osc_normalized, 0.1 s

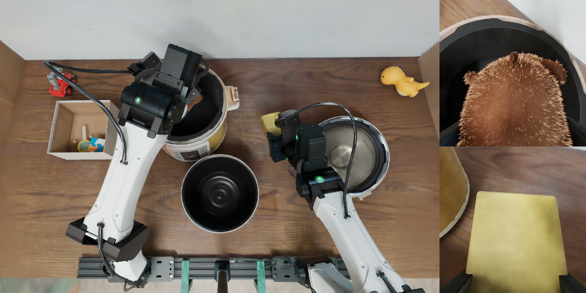R 394 -161 173, 72 24 -65, 31 -95 -1, 47. L 455 119 309, 57 15 -80, 57 -78 26, 67. Camera 156 0 858, 27 1 -96, 0 -100 -1

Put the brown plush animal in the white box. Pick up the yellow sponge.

[0.000, 0.000, 0.000, 0.000, 0.000, 0.000, 0.06, -0.003, 0.090, 0.001, -0.011, 0.017, 0.041, -0.36]
